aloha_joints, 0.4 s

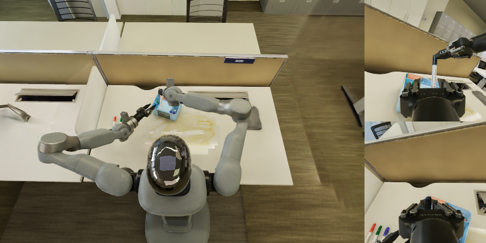R joints 29 75 -68 87 141 -10 54, 644 112 252, 64 32 -70, 19 -95 -26, 16. L joints -48 -19 123 -116 -110 -26 0, 553 176 211, 82 -52 -24, -41 -82 40, 48. Camera -167 -44 1301, 48 1 -88, 2 -100 0
[-0.836, -0.328, 2.146, -2.025, -1.924, -0.453, -0.004, 0.47, 0.508, 1.302, -1.182, 1.523, 2.466, -0.176, 0.936, 0.16]

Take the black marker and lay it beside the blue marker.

[-0.836, -0.328, 2.146, -2.025, -1.924, -0.453, -0.004, 0.47, 0.450, 1.293, -1.129, 1.544, 2.402, -0.239, 0.821, 0.00]
